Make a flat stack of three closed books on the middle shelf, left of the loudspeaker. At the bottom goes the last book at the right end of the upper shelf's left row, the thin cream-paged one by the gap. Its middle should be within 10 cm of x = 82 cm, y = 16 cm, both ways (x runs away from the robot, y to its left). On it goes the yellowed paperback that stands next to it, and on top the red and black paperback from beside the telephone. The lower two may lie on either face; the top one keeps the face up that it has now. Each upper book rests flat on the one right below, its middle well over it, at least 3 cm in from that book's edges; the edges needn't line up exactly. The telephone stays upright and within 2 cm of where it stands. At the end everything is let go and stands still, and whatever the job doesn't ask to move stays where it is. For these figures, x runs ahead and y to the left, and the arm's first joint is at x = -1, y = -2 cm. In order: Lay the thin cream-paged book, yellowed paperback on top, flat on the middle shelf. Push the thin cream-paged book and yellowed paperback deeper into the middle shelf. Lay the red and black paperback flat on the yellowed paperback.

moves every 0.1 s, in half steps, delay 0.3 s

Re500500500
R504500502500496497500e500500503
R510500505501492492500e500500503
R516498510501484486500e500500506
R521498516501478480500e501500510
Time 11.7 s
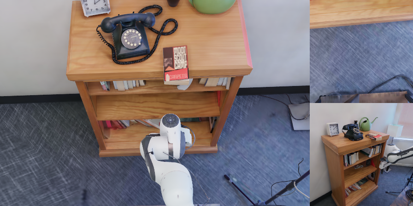C564 R521943404502600501600498495085e523828295

R524496522502472477500e500500513
R525494529502466475500e500500518
R530490538502460469500e498500523
R532486546503456466500e499500527
R531482555503452463500e499500530
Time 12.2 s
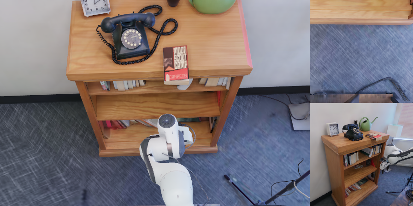C564 R525943404511599502599489505085e523828295

R531480560502448459500e499500533
R528476566500444457500e499500535
R526470573501442455500e497500537
R521466580499438453500e496500538
R516460586500436450500e496502538
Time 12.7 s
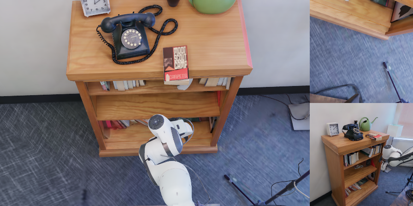C564 R532940411533594510589466531085e523828298

R507456591500434448500e496502538
R498452596498434446500e494502539
R488450600500432445500e494502539
R480448602499432443500e494504539
R470446603499432443500e494504539
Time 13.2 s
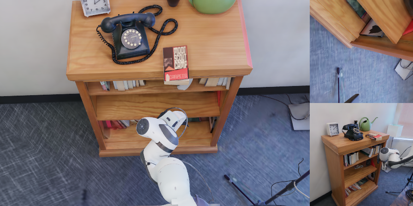C564 R537932425555578530550440563085e522828303

R460444600499432440500e494504539
R450444601499432440500e493504538
R439446597499432440500e493506538
R430448594499434440500e493506538
R424450589500436439500e492506536
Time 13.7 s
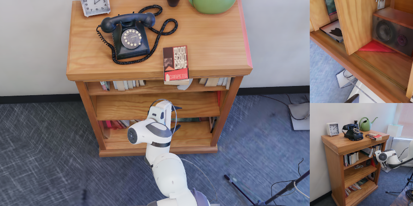C564 R533922442561554557494431572085e522828308

R417452584502438441500e492506536
R412456578500440442500e492506536
R407460572501442443500e490506535
R406464565501444443500e492508533
R405470558503448445500e490508532
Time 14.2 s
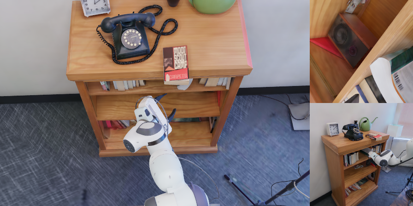C564 R521914455551533579445442560085e520829312

R407474551503450448500e490508532
R407478545504454452500e491508529
R410482540503456455500e492508528
R415484533503460458500e492506525
R423488530503464461500e493506522
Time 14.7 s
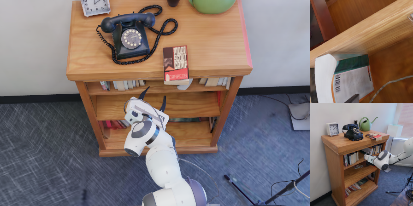C564 R505908464530517594412466534085e519830316

R431490525504468465500e494506521
R439492521504472470500e493506519
R448494519502478475500e494506518
R456494517501482480500e495504515
R468494515501486486500e498504513
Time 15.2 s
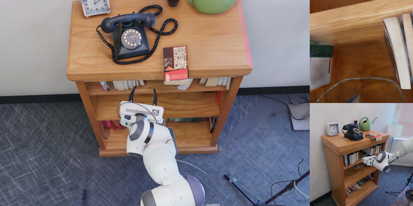C564 R491905469509508599401491510085e518831319

R479496513501490492500e498504510
R486496512499494493500
R488496510499496496500
R488496510
R488498510
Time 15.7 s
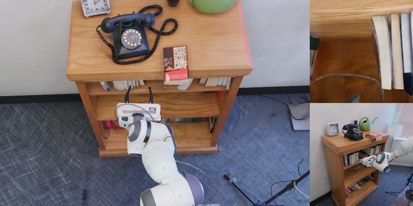C564 R487905469503507600400498503085e517831320

R491498511
R494500508
R495500504
hold
hold
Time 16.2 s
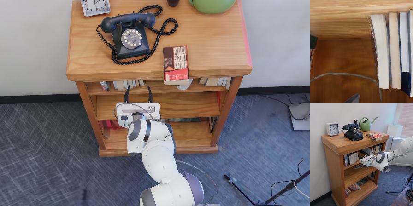C564 R486905470502507600400499502085e517831321

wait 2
R507526508497500500500
R513554518
R518574524496500501500
R524588534494502502500
R528590542495502504500
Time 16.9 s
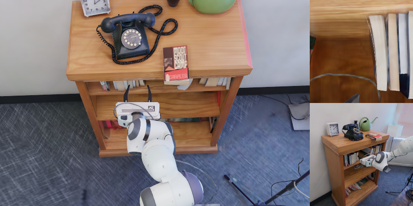C564 R485906471501508600400500501085e517832323

R527582540497502505500
R522576547500502506500
R517572554501502507500
R511548543504502507500
R509526532504502507500
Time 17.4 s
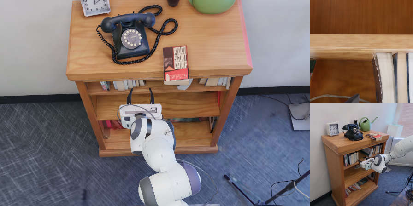C564 R489923476501514599400503500085e516836333

R507506518504502507500
R508494509505502506500
R510488502505502506500
R511490509505502506500
R509492516504502505500
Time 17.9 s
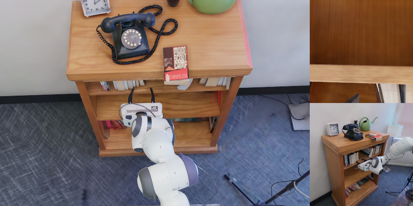C564 R489931481500514599400502500085e515840341

R507496523
R505500530
R502504533
R502508536
R501510528
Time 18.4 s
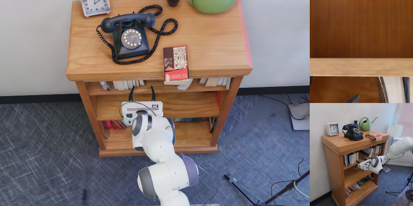C564 R490928484501512599400500501085e515841342

R501510520
R503510513
R502510509
R502508506
R502508506
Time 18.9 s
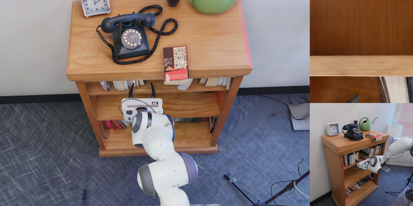C564 R489928487501511599400500501085e515842344

R514506507496504501485
R524506506498506501485
R530504504498508501493
R530504504498508501500
R527502501498508501500
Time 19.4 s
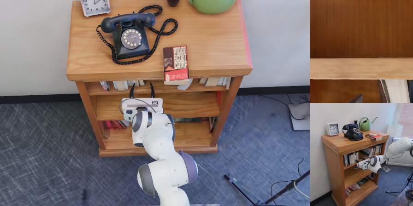C564 R490929488501512599400500501074e515843345

R528502499498508501500
R530504501498508501500
R531504500498508501500
R526504499498508501500
R519504497498506501500
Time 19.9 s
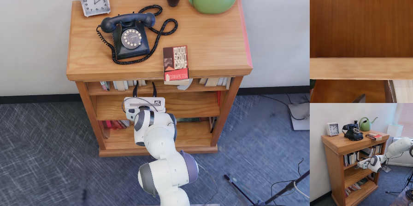C564 R494929489503512599400500503071e516843345

R513504497498506501500
R509504498
R507502496
R507502496
R507502496
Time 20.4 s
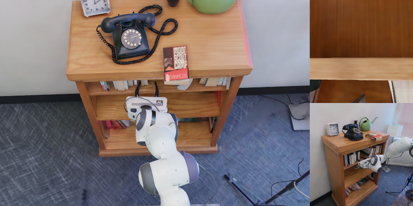C564 R496929489504512599400500504071e516843345

R507502496
R505502496
R503502497
hold
hold
hold
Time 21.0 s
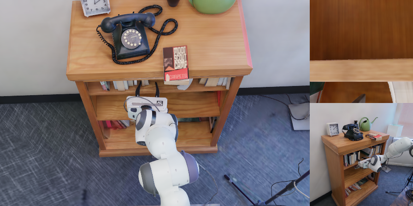C564 R497929489506513599400499507071e516843345

R500484506502500499500
R500468516504500499500
R498456528507500499500
R497446539508500501500
R497452552508498501500
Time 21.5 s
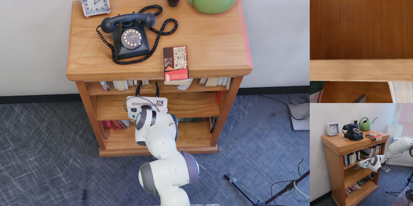C564 R497929489507513599400500507071e516843345

R498462562508498501500
R497474571507498499500
R496482575507498499500
R494490561
R494496542
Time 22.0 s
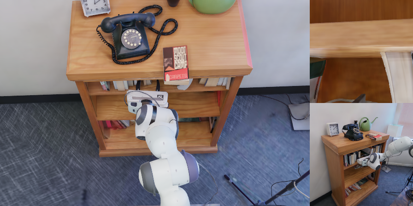C564 R498921497508508599400500508071e516844347

R494496526
R495496515
R494492511
R495492510
R494492508
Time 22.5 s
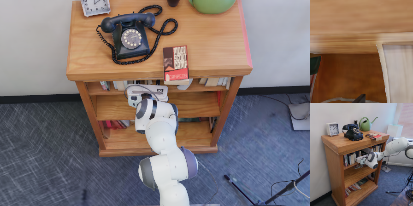C564 R498921503508506599400500508071e516848351

R495494507502496499460
R495498504502496499460
R497500503500498500460
R500502500501500502462
R496502498501498502465
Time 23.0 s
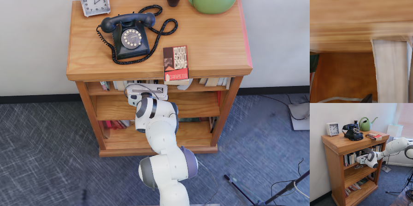C564 R498920504507506600400500507047e516848352

R496502498501498502465
R496502498500500503465
R494494484
R494484468
R492476454
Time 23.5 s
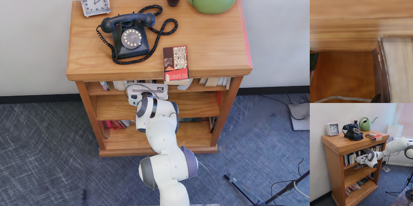C564 R498920504507506600400501507037e516847351

R492466438
R493466440
R497468447
R502468459503502503466
R504468468503502503466
R505468472503502503466
R505468475
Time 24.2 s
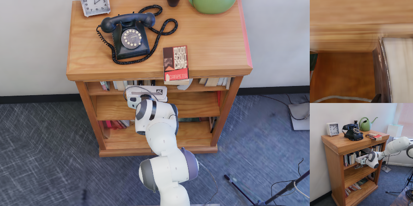C564 R496919500506507600400501506035e516845349

R505468478
R504470483
R503474492
R502484499
R501494504
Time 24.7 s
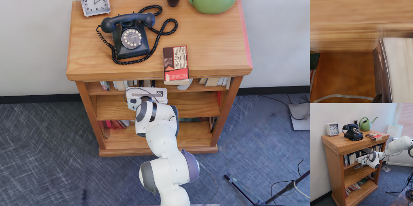C564 R497918497506507600400500506034e516844346

R501502507
R499504508
R499504508
R497500460
R493496412503500497490
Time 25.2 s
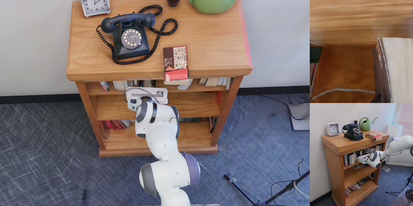C564 R497915496506506600400499506036e517841343

R492490365
R493478332
R494466315
R497460310504500502490
R496462311504502507490
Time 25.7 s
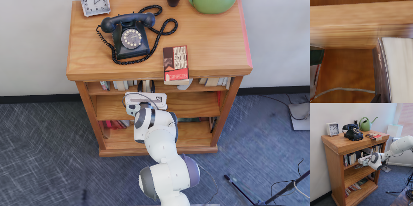C564 R495917484507506600400500507036e517838336

R496470314503502513490
R491478318504502523490
R488484320503502531490
R488492339503504537490
R487498356503504540490
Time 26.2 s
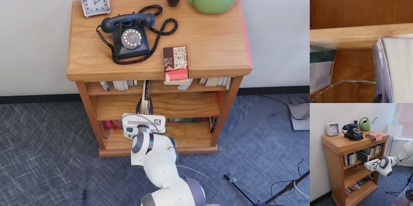C564 R494914456508507599400495508034e519830314

R488514403501504544490
R489528444499504548490
R487540479499506551490
R484552503497508552490
R480560514496508554490
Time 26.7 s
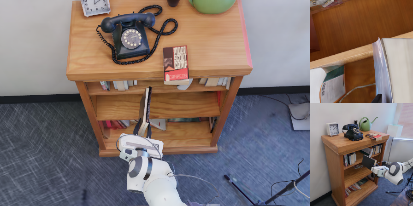C564 R492917430510511599405470512034e522828294

R477572522493508553490
R475578526492508555490
R474578531492508555490
R472578535493508553490
R472578538495506552490
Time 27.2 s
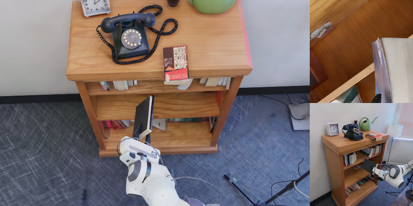C564 R491929427510517598424437519036e521828299

R470586545499506554490
R466592550503506553490
R462602557506504553490
R460610561506504553490
R458614562506504553490
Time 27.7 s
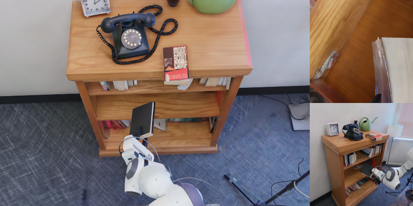C564 R489941430511523597450417525036e516830312

R457616563506504553490
R457616566507502552490
R455616568510500549490
R458618583514496538490
R461622599516494528490
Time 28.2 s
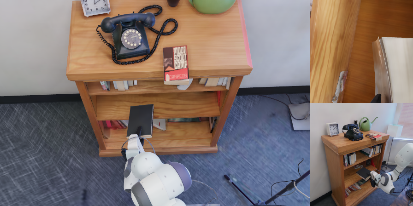C564 R486961439510522597486404523036e507840336

R466630614518490518490
R472636624520490514490
R479640629520490511490
R480640628522490510490e455684594
R481634613518490508490e451676569
